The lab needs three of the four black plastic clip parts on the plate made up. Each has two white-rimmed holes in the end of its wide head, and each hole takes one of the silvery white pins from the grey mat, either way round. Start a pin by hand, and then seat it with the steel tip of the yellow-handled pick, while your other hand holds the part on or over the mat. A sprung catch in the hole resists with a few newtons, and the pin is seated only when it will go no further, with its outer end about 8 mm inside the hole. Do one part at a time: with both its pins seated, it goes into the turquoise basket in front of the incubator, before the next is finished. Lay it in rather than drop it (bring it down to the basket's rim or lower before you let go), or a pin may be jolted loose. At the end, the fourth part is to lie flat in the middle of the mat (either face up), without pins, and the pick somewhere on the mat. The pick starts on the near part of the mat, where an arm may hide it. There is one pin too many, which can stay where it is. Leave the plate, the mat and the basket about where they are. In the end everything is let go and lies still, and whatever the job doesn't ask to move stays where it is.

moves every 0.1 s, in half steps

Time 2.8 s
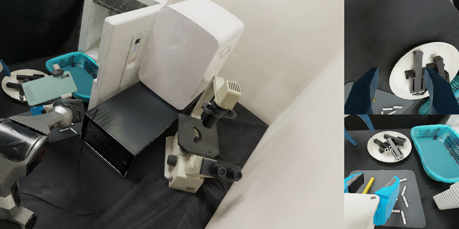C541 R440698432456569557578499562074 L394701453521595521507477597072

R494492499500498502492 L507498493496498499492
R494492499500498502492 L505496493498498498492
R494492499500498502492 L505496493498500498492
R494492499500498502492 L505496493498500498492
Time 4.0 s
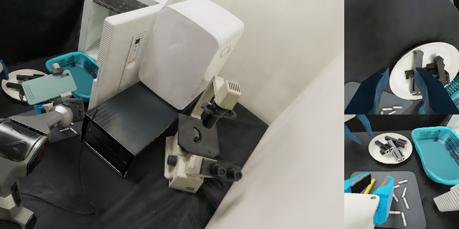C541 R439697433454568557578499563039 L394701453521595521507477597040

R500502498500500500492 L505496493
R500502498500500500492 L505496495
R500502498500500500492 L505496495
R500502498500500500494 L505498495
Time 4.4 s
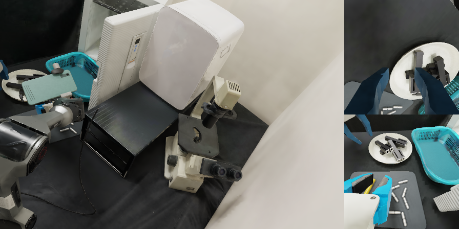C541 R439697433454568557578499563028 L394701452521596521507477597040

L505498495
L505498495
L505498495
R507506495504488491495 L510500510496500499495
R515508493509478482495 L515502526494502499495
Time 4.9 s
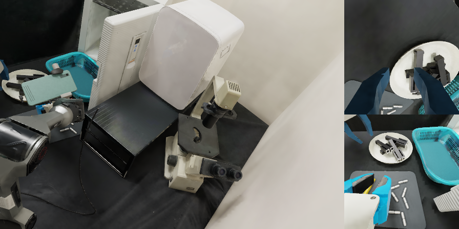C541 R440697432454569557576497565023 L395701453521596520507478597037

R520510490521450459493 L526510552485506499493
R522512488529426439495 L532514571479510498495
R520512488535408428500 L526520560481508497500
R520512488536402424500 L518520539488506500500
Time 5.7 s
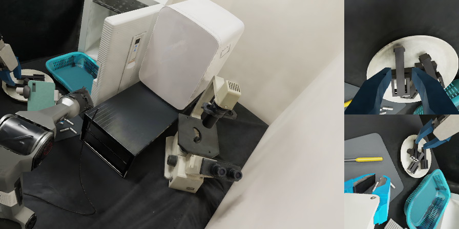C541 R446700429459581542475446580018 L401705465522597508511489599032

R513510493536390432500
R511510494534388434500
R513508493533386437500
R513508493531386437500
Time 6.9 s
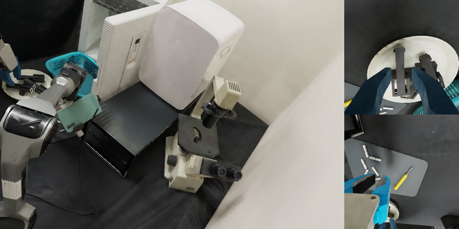C541 R451703426483596522442508419018 L400705464522597508511490599032

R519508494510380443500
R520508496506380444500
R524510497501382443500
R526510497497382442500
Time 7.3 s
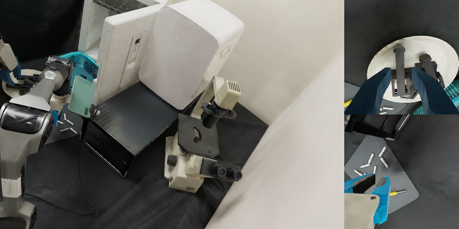C541 R453705424498598518508518402018 L400705464522597508511490599032

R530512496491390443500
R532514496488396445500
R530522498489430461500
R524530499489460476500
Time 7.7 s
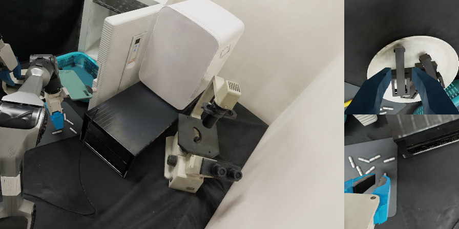C541 R456708422513598515558505419018 L400705464522597508511490599032

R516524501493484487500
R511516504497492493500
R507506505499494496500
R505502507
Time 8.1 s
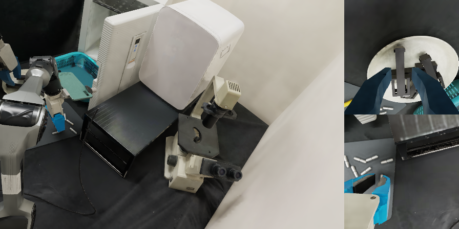C541 R457710422515598513561501421018 L400705464522597508511490599032

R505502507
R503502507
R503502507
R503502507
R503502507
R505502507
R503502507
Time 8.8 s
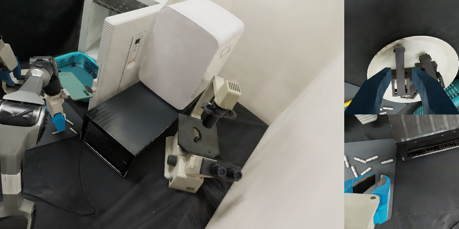C541 R458710422516598513562501421018 L400705464522597508511490599032

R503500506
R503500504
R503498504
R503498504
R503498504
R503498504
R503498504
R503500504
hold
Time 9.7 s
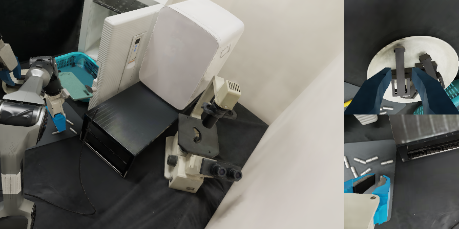C541 R458710422516598514562501422018 L400705464522597508511490599032

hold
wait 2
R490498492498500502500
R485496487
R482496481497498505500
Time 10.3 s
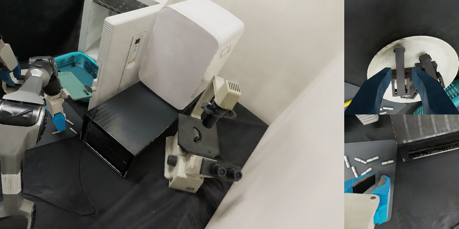C541 R457710422516598514563501422018 L400705464522597508511490599032

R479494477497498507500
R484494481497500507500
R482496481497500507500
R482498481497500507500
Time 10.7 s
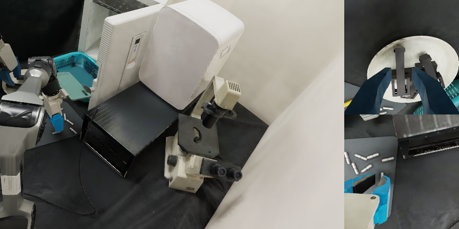C541 R456710421514598513564501423018 L400705464522597508511490599032

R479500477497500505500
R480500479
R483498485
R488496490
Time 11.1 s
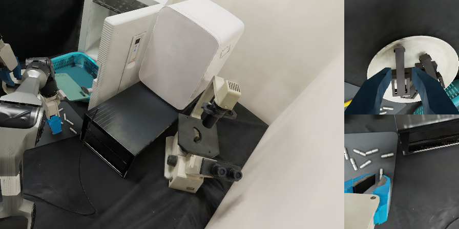C541 R454711419514598512565500424018 L400705464522597508511490599032

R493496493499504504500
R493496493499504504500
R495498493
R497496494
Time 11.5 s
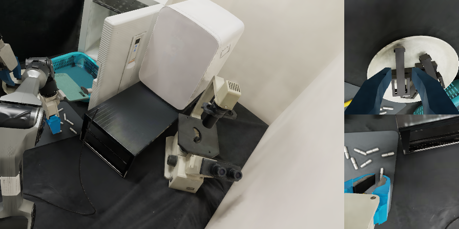C541 R453711419513598512565501424018 L400705464522597508511490599032

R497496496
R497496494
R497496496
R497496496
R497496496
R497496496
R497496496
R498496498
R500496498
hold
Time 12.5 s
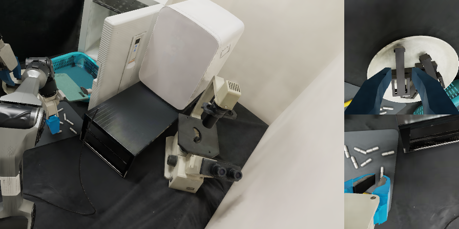C541 R453710418512599512564501423018 L400705464522597507511490599032

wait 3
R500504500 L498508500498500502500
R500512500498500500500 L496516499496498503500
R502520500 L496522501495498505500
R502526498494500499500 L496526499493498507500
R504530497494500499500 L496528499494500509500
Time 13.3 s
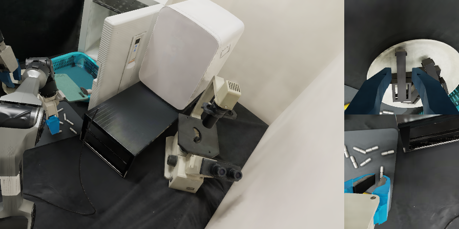C541 R453711418512599511564500423018 L400708464520598504511494599032

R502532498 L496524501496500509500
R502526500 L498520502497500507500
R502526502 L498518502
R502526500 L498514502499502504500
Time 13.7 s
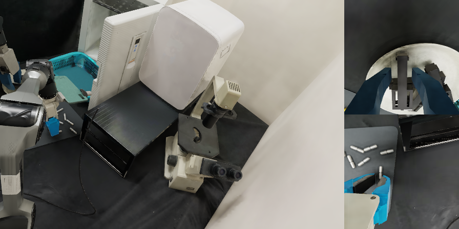C541 R453714418512599510564500423018 L400712464517598501510497599032

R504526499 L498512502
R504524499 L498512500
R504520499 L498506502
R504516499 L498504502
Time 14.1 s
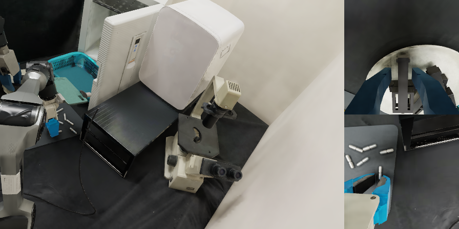C541 R452715418512599510564500423018 L400713464517599500510498599032

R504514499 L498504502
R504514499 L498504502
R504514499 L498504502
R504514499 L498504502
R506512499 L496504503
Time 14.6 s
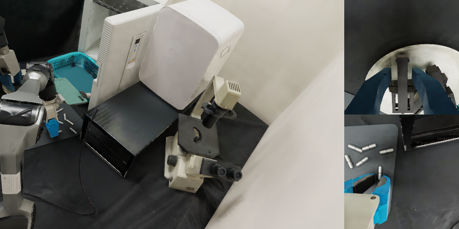C541 R452716418512599509564500423018 L400713464516599501511497599032

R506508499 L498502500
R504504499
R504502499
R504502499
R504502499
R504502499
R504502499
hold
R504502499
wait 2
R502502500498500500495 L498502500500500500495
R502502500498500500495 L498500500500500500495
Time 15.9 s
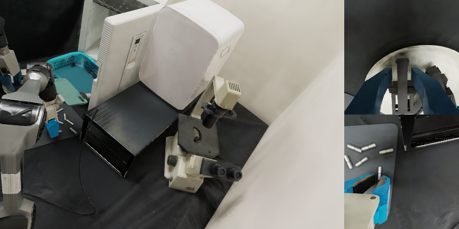C541 R452717418512599509564500423015 L400713464516599501511497599029

R504502497498502500493 L500500500500500500492
R502500498498502498494 L500500502500500500492
R501500496498500498495 L500500502500500500492
R499500496498500498495 L500500502500500500492
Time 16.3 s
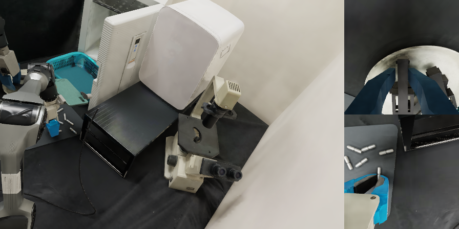C541 R453717418511599510564500423007 L400713464516599500511498599017

R500500498498500500495 L500498502500500500492
R499500496498500498495 L500498502500500500493
R501500496498500498495 L500498502500500500494
R501498496498500498506 L500498502502500498495
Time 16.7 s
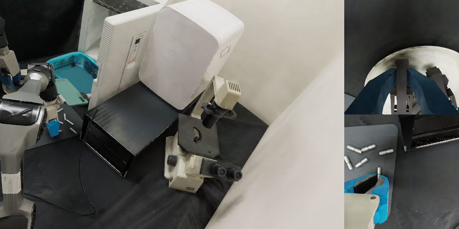C541 R453717418511599510563500423006 L400713464516599500511498599014

R499498496 L500498502502500498495
R499500496 L500498502502500500506
hold
R500476498500500500500 L500476502506498497500
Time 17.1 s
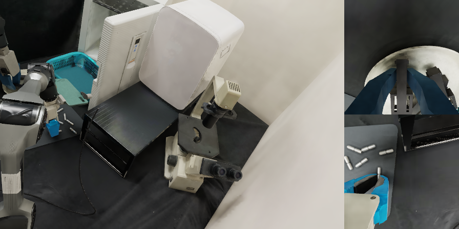C541 R453717418511599510563500423007 L400713464516599501511498599014

R500454498502500500500 L500454500511498492500
R498436509515534505500 L517436460509492482500
R493422518527568511500 L535430418505488475500
R492428524540598517500 L549450381485480466500
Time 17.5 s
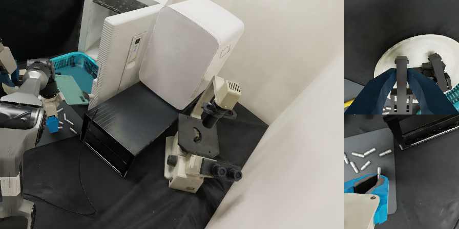C541 R453710420511598515545508411007 L402705458523597507507491599014

R494442522545610520500 L557470363468474461500
R495456515546614526500 L559484359454472460500
R488460523550614529500 L561488358448472461500
R485458527552612537500 L561490362457476467500
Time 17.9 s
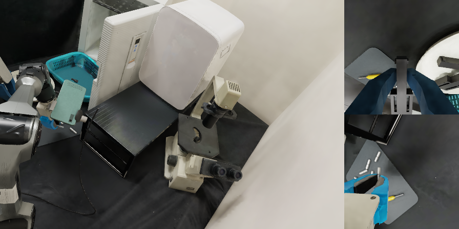C541 R454705421515595529481531407007 L410704436541591490493514599014

R485458529553610541500 L562492366466480472500
R485458529553608545500 L546504410482486481500
R485458529554608549500 L533516457493490487500
R483456530553606555500 L520510490498494490500
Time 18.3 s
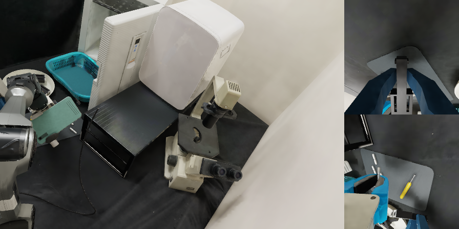C541 R454701423518588543425541448007 L415707421548586482488526596014

R483454530552604559500 L515500503500496492500
R483454530549602566500 L513490502501498494500
R481454530548600568500 L511490502501498494500
R481452530546598573500 L511490502
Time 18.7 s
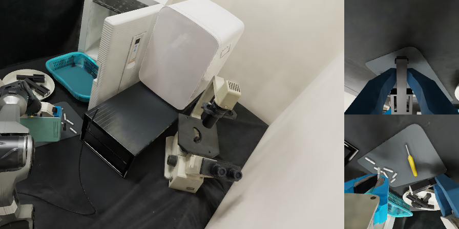C541 R454698426519583553402517510007 L416707421549585483488526596014

R479450530545596575500 L511490502
R480448532542592580500 L511490502
R478446533540588584500 L510490500
R471440538535576579500 L510490500
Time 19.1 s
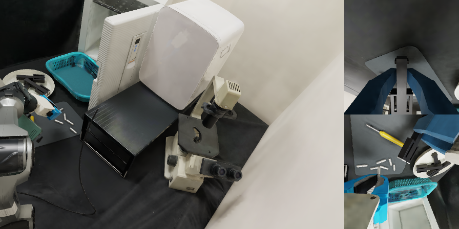C541 R452693429517578560424472558007 L416707421550585483488526596015

R467434543532568571500 L508492500
R461454532521542547500 L506492499
R455478521515520526500 L506492499
R463494511508502509500 L504492501
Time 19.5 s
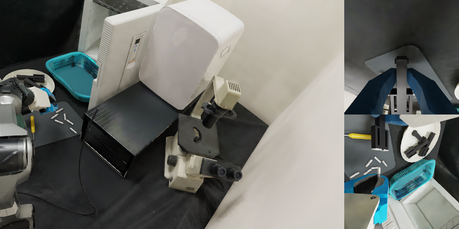C541 R448689433514576564451449571007 L416707421550585483488526596015

R475494509 L506492501
R485490507 L506492499
R485488507 L506492499
R485486507 L504492501
R487486507 L506492501
R487488507 L506492499
R487488507 L506492499
R487488507 L506492501
R487486509 L504492499
R487486509 L506492499
R487486509 L506492501
R487486509 L504492501
R492488510502498500500 L506492501
R496490511502500500500 L506492499
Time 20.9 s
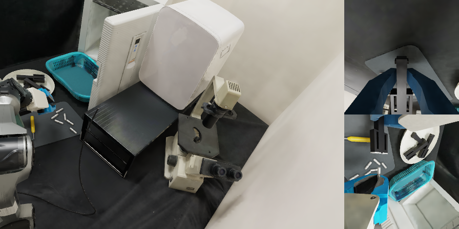C541 R447690433513576564451449571007 L416707421550585483488526596015

R494486511 L506492499
R490480512504500501500 L504492501
R475486509502496500500 L506492501
R464496505500492500500 L506494499
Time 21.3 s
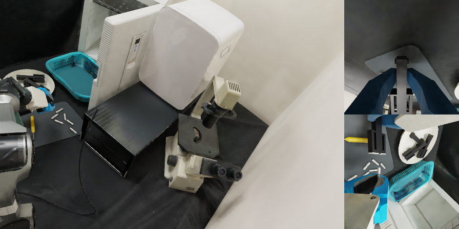C541 R446690433513576564451449570007 L416707421550585483488526596015

R468498502500492498500 L506492499
R469500500500492498500 L506492499
R469502500500492498500 L506492499
R471502499500492498500 L504492499
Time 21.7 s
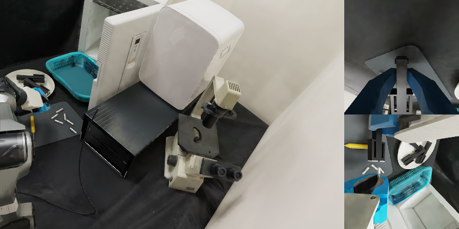C541 R441692433511576564448450569007 L416707421550585483488526596015

R476502501500494498500 L506492501
R482498501 L506492499
R482498501500496498500 L506492499
R482498501500494498500 L506492499
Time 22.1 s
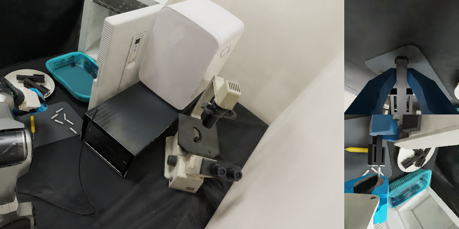C541 R439693432510577563447451569007 L416707421550585483488526596015

R480498500500494498500 L506492501
R480498500500494498500 L504492499
R482496501 L504494499
R484494501 L504492501
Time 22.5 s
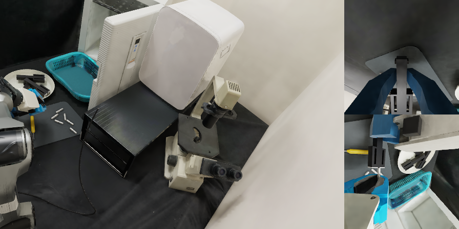C541 R438694432510577563446452569007 L416707421550585483487527596015

R484492503 L507492503
R484492503 L507492503
R484492503 L507492503
R486492503 L507490503
R486492503 L507490503
R486492503 L507490503
R486492503 L507490503
R486492503 L507490503
R486492503 L507490503
R484492503 L507490503
R484492503 L507492503
R486492503 L507492503
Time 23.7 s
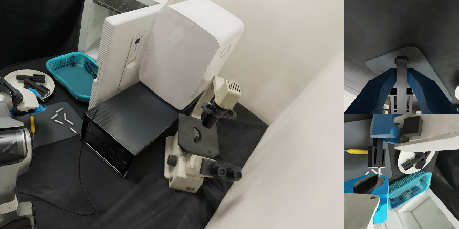C541 R438694432510577562445452569007 L416707421550585483488527596015

R486494503 L506494501
R486494503 L506494501
R486494503 L506494501
R486494503 L505494503
R486494503 L505494503
R486496503 L505494503
R488496502 L506494501
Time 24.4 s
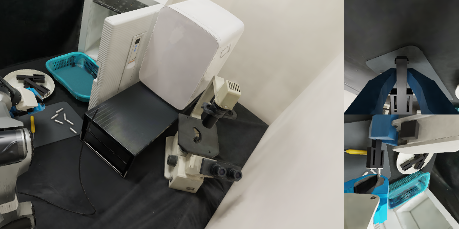C541 R437693432510577563444452568007 L416707421550585483488526596015

R494500501 L504496501
L504496501
R502498502
R505496503
R505498503
R505498503
R505496503
R507496503
R507498503
R507498503
R507498503
R502500500
R498502498500500502500
R493504497
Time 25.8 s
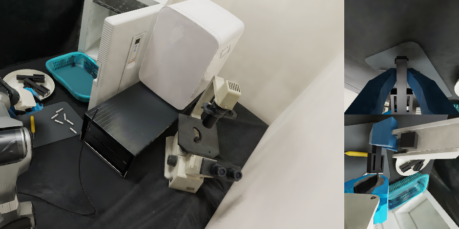C541 R435693432509577563443452567007 L417706421552584484488526596015

R493506497498498500500
R495506497
R498504498 L498504498
L498504498
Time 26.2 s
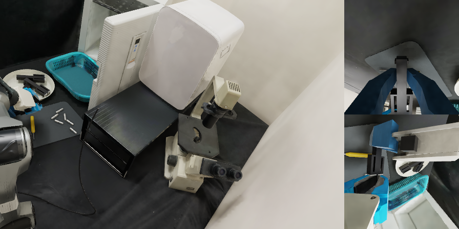C541 R435694432508577563443452567007 L417706421552584484488526596015

hold
L498502498
L498502498
hold
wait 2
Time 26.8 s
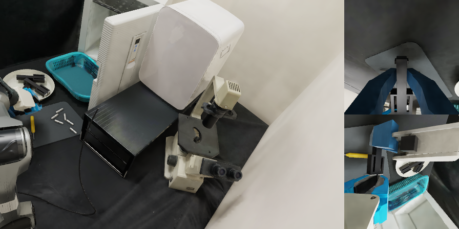C541 R435694432508578562443452567007 L417706421551584484488526596015

hold
R500500500500500500514
R502500500500500500508
hold
